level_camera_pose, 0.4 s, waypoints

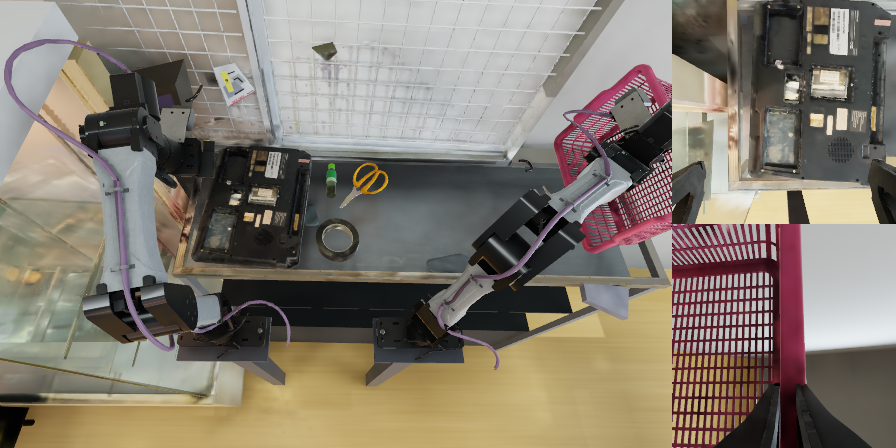R 664 528 508, 78 18 60, 26 -96 -4, 8. L -286 595 449, 2 89 46, 100 -1 -2, 90. Camera 896, 2 88 47, 100 -2 0
R666632377578518560526404496008 L429649362502589546600499498090

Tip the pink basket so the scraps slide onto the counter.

R663639374561551560566425496000
